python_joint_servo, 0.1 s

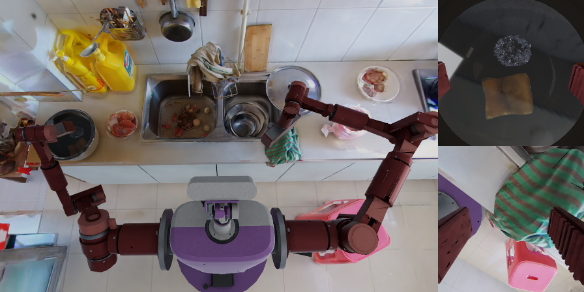R joints 23 56 1 -104 96 93 29, 399 -238 148, 0 0 -100, 64 -76 0, 58. L joints 34 57 -97 -102 -24 119 -15, 453 704 147, 39 15 -91, 35 -94 0, 92. Camera 12 2 1221, 32 0 -95, -2 -100 -1
right.servo_j([0.401, 0.970, 0.020, -1.811, 1.670, 1.626, 0.512])
right.gripper.move(0.058)
left.servo_j([0.590, 1.002, -1.690, -1.772, -0.414, 2.076, -0.258])
left.gripper.move(0.092)

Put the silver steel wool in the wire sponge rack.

left.servo_j([0.647, 1.085, -1.741, -1.677, -0.324, 1.923, -0.155])
